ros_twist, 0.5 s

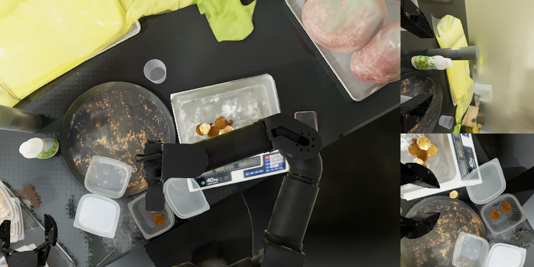R 349 -77 215, 0 0 -100, 44 90 0, 50. L 372 331 273, 93 -27 -26, -28 -96 1, 105. Camera 319 -188 1396, 5 -2 -100, -42 -91 0

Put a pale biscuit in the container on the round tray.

right_twist: {linear: {x: 0.032, y: -0.112, z: -0.027}, angular: {x: 0.01, y: 0.00, z: -0.79}}
right_gripper: {position: 0.050}
left_twist: {linear: {x: -0.035, y: -0.206, z: -0.062}, angular: {x: 0.26, y: -0.02, z: -0.73}}
left_gripper: {position: 0.105}
